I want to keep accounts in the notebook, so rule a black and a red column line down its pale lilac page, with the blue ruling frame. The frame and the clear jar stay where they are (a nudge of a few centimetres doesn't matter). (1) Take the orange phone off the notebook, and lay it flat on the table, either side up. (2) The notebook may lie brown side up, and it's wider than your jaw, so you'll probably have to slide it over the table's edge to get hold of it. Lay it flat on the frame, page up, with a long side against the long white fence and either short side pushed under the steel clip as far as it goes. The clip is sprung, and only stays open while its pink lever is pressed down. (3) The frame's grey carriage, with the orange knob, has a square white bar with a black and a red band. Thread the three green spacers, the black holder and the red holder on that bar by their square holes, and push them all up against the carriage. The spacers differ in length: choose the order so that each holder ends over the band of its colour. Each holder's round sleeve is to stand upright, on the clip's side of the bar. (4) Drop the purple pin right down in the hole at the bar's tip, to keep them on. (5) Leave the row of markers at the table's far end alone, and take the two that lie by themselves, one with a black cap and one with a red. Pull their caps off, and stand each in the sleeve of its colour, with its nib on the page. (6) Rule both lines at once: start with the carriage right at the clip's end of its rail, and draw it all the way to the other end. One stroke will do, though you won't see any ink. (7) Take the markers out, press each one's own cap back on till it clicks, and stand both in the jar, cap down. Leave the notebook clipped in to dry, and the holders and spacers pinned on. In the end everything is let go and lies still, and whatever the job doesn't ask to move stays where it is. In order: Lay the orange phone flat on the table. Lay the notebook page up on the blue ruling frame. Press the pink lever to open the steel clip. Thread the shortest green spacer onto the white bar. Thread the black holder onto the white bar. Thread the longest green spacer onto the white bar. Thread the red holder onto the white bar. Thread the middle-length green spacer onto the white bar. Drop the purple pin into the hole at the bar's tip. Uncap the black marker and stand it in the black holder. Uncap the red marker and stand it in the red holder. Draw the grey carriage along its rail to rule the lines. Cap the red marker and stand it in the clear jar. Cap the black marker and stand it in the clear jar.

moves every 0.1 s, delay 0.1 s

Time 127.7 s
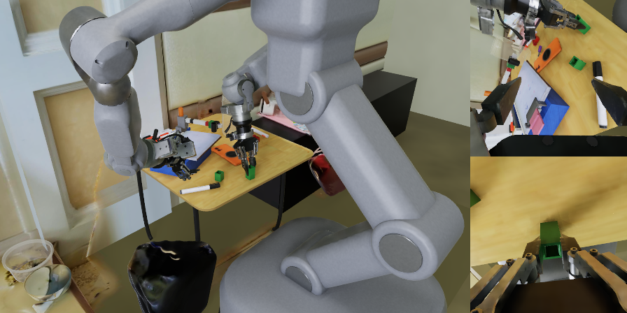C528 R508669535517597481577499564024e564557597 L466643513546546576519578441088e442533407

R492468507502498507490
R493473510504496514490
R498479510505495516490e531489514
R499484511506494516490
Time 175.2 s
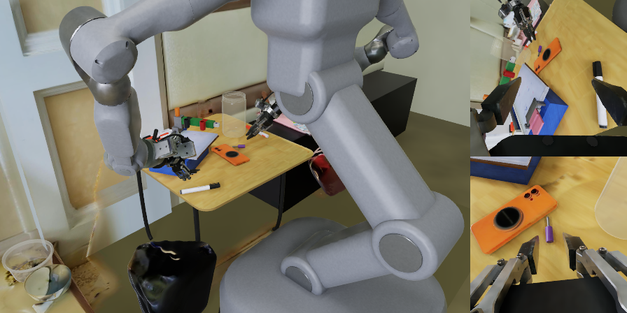C528 R507664593430571496493498600034e631563567 L466643513546546576519578441088e442533407

R493512499
R495510499
R495508500
R495507500
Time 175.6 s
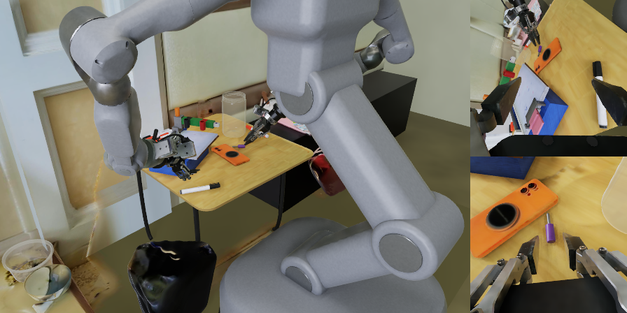C528 R505669592429571497495499600034e628567565 L466643513546546576519578441088e442533407

R495506500
R495506500
R496506499
R496506499
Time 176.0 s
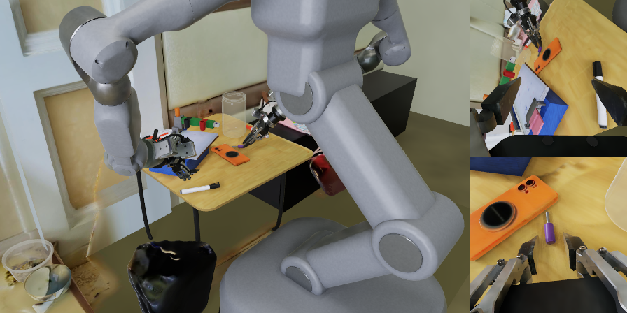C528 R504672593429571498495499600034e626568565 L466643513546546576519578441088e442533407

R497503499500500500466
R498501499500500500466
R499499500500500500477
R498499500500500500488
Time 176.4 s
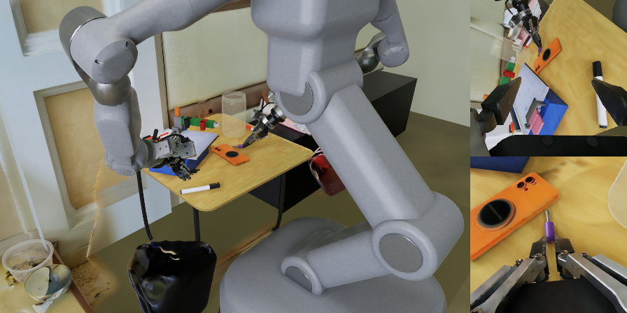C528 R504673592429571498495499600012e625569565 L466643513546546576519578441088e442533407

R498499500500500500488
R499499499500500500488
hold
hold
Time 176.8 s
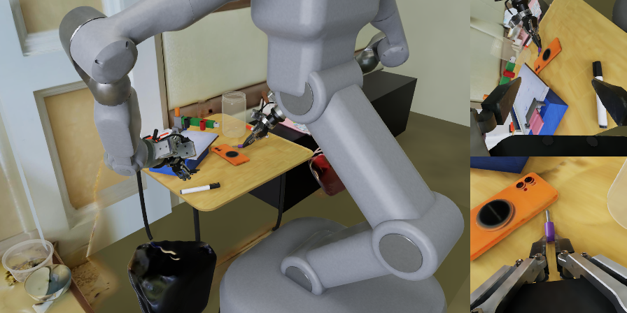C528 R503673592429571498495499600012e626568565 L466643513546546576519578441088e442533407

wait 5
R505486500
R510472500
R506464502505496501490
R500464501509493501490
R496470498513490501490
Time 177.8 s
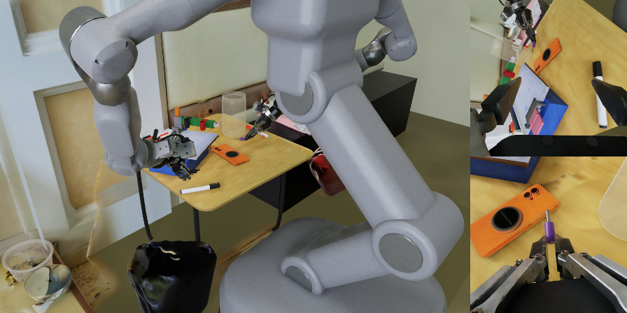C528 R506661592430571499491493599012e631563567 L466643513546546576519578441088e442533407

R495476498515488501490
R495481496514488500490
R494481497515488500490
R492480497515487500490
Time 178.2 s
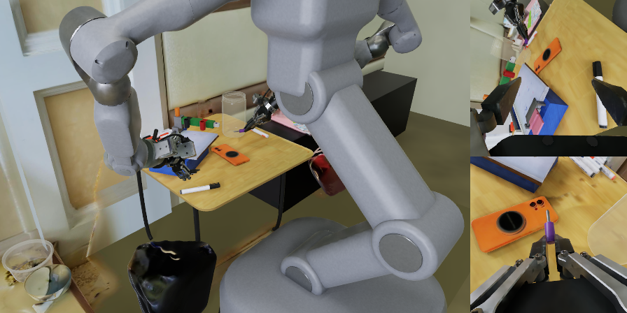C528 R504654592430571503474471592012e634558571 L466643513546546576519578441088e442533407

R492480496515487500490
R491480498515488499490
R491481497515488499490
R489480497515487500490
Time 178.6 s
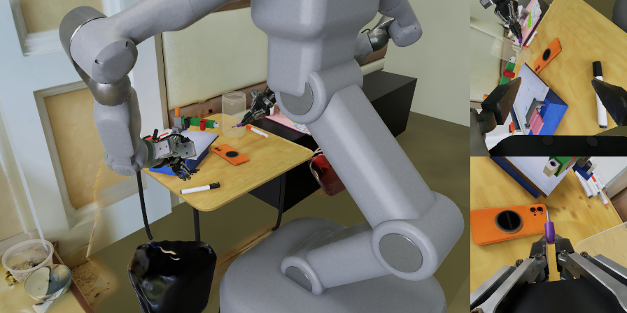C528 R502648591430571505460455580012e635554575 L466643513546546576519578441088e442533407

R490482496514488499490
R490483496514488498490
R489482496515487499490
R489482497515487499490
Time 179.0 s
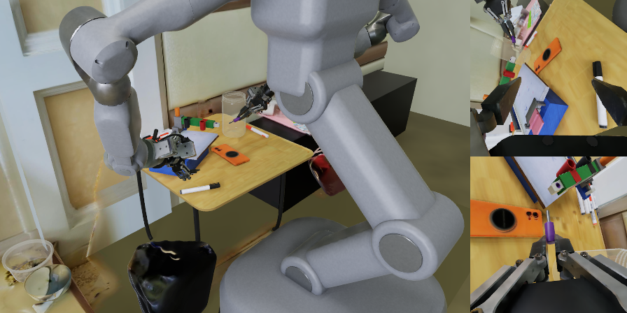C528 R499642589431571508446441560012e634552580 L466643513546546576519578441088e442533407

R489484496515488498490
R488484496515488498490
R488485495514487498490
R489486496514488498490
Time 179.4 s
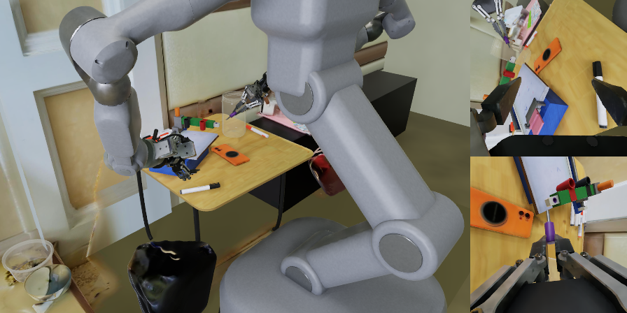C528 R496636588431571512435432535012e631550584 L466643513546546576519578441088e442533407

R488486496514488498490
R488487495514487497490
R488487496515487497490
R488488496515488497490
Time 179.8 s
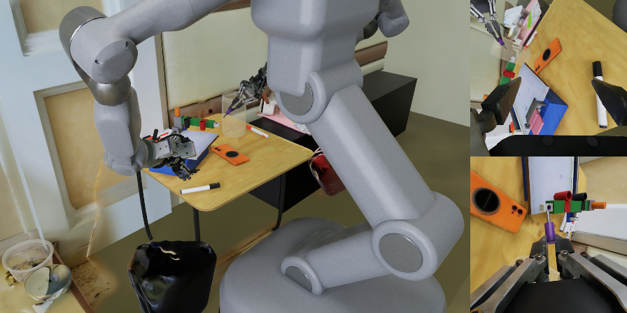C528 R491631588432572516428431504012e627550588 L466643513546546576519578441088e442533407

R488489494514488497490
R488490494513487497490
R489491495514487497490
R489493496514488497490
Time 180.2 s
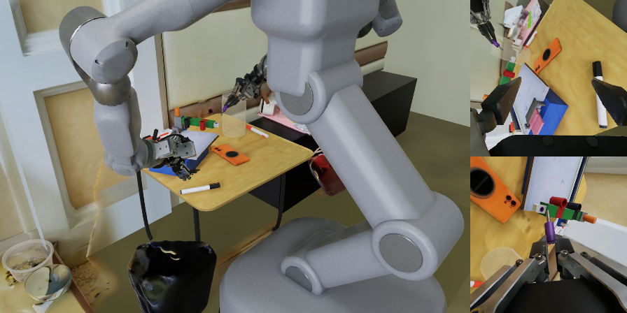C528 R488628587433571519426437476012e622550591 L466643513546546576519578441088e442533407

R489494494514488496490
R490495495514487496490
R490495495514487496490
R492498497514488495490
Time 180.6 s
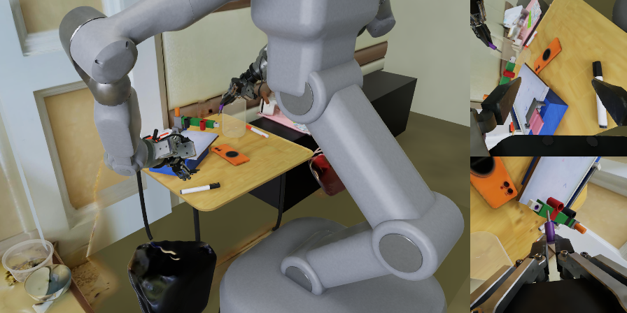C528 R485626586433571522429447454012e618551593 L466643513546546576519578441088e442533407

R491498496514488495490
R492500497514488495490
R492501498514488495490
R494504499514488495490
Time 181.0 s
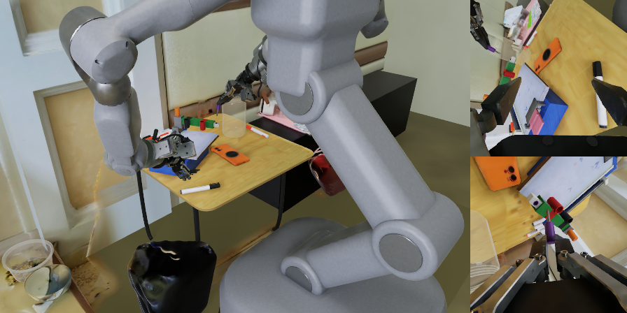C528 R482625585434571525437467430012e612552596 L466643513546546576519578441088e442533407

R495505499514488494490
R497508500513488494490
R496507500512489495490e492504500
R499506502509493496490e495504499
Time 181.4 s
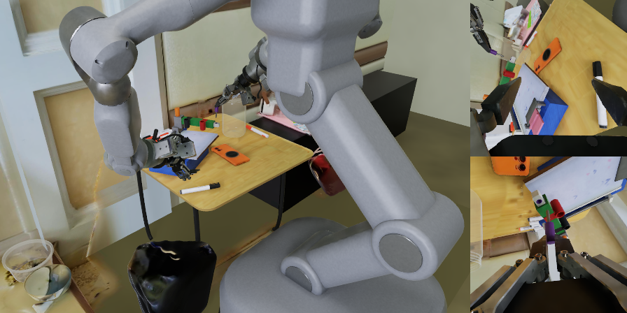C528 R480627585435571528449486415012e608553597 L466643513546546576519578441088e442533407

R500507500507495496490
R500509501509493496490
R499508502509492496490
R500506502505496497490
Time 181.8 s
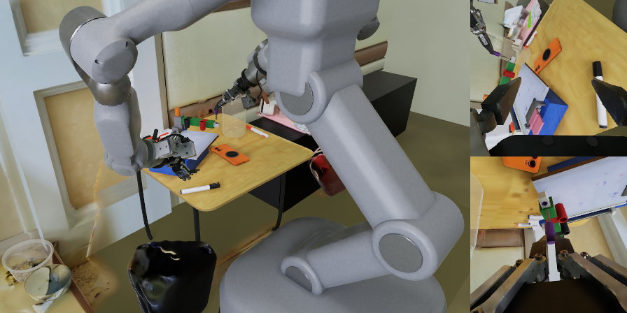C528 R479629584436571530455497411012e606554597 L466643513546546576519578441088e442533407

R499502502
hold
R500500503
R500500503
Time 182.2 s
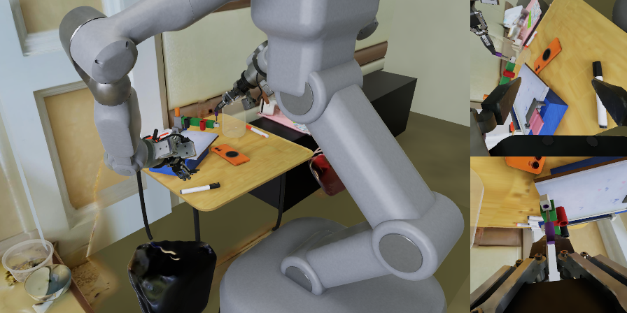C528 R479630584436571530457500410012e605554597 L466643513546546576519578441088e442533407

R500500502
R500501502
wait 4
R500501500
R499502499
R499503499
R500504500
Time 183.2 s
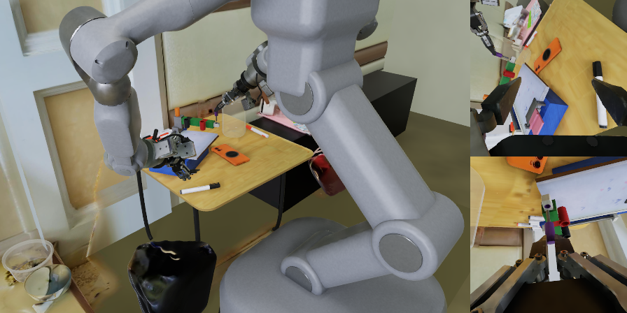C528 R479631585436571530457501410012e605554597 L466643513546546576519578441088e442533407

R500504500
R501504500
R501504499
R501505499
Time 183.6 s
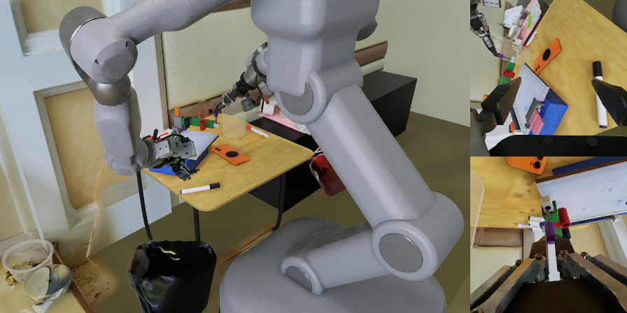C528 R479632585436571531457501410012e605555597 L466643513546546576519578441088e442533407

R501506499
R501506499
R501506499
R501505500
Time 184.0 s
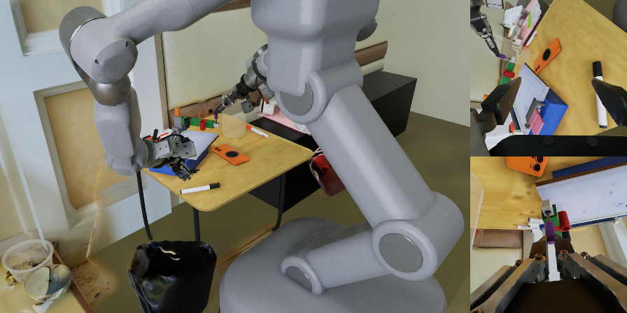C528 R479633585436571530458501409012e605555596 L466643513546546576519578441088e442533407

R501503500
hold
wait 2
R500504500 L497497497494501497500
R500508500 L493495493488502495500
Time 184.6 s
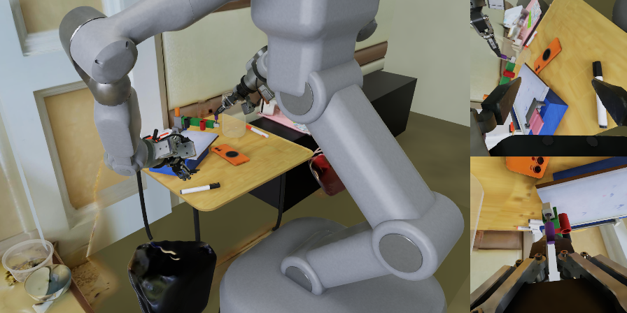C528 R479634585436571530457500410012e605555596 L466643512547547575520577439088e441532407

R500510500 L488497496485502495492
R501509500 L490503499484502495492
R500505500500500500518 L491509501484502495479
R500502500500500500518 L490513502484502495484
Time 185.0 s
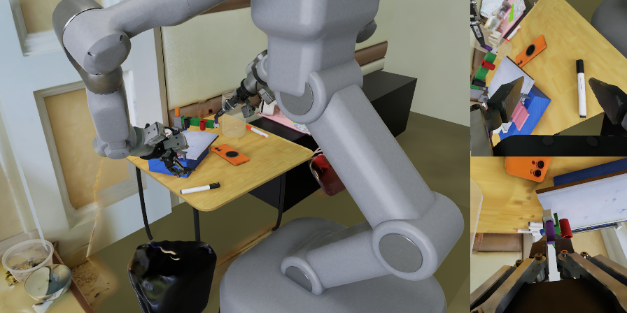C528 R479638585436571530457501410013e604556596 L462644510553559561524559423080e439529409

R505492497500500500516 L489517501484502496475
R510484494500500500506 L487519502484502497483
R512480492 L487522502483501497475e487509530
R511480493 L488522502483500498482e489509530
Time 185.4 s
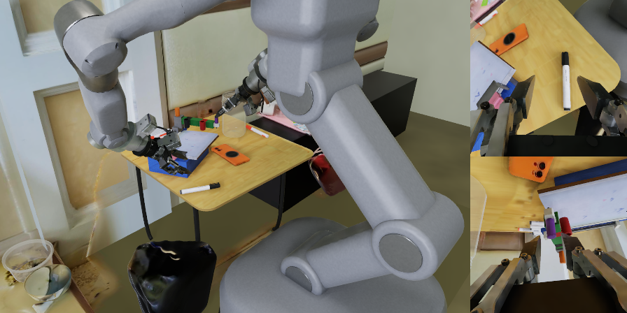C528 R482633583437571531457501410029e606555596 L458651510559569542526534409049e435533419

R507487495 L491514501490500500489
R502494497 L494511501492500500493
R501498499 L495514499489500499500
L496512503490500499500
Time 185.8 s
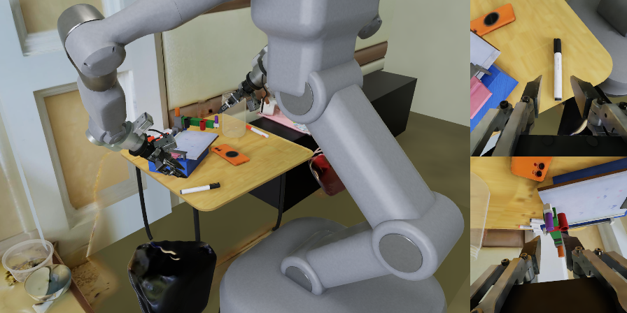C528 R484630582436571531457501410029e608553597 L456657509560574532526520405036e432536426

L495509502493500500500
L496508500494499500500
L498507500493499500500
L499507500493500500500
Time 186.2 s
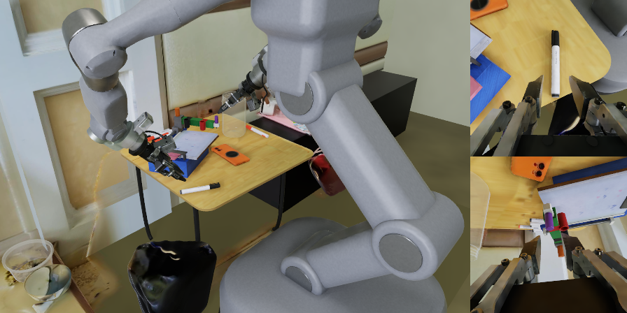C528 R484630582436571531457501410029e608553597 L455660509560576524526510404034e431538432

L499507502493500499500
L499508501493500499500
L498505501496500500500e502507505
L498502500e502504499
